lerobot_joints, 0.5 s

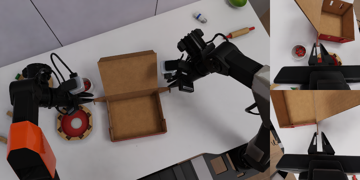R joints 18 112 -89 49 26 -47, 334 -142 91, 8 49 -87, 94 -34 -10, 15. L joints -11 135 -123 74 -48 80, 387 130 84, -13 -73 -67, -99 7 12, 11. Camera 171 51 843, 24 -9 -97, -36 -93 0
{"right_j1.pos": 18.4, "right_j2.pos": 112.1, "right_j3.pos": -88.5, "right_j4.pos": 48.8, "right_j5.pos": 25.9, "right_j6.pos": -47.2, "right_grip.pos": 15, "left_j1.pos": -10.8, "left_j2.pos": 135.3, "left_j3.pos": -123.1, "left_j4.pos": 73.7, "left_j5.pos": -48.2, "left_j6.pos": 80.2, "left_grip.pos": 12}

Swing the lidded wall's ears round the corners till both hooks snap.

{"right_j1.pos": 19.8, "right_j2.pos": 114.7, "right_j3.pos": -88.1, "right_j4.pos": 47.4, "right_j5.pos": 26.8, "right_j6.pos": -51.4, "right_grip.pos": 16, "left_j1.pos": -12.8, "left_j2.pos": 138.2, "left_j3.pos": -127.4, "left_j4.pos": 76.6, "left_j5.pos": -48.6, "left_j6.pos": 82.8, "left_grip.pos": 12}
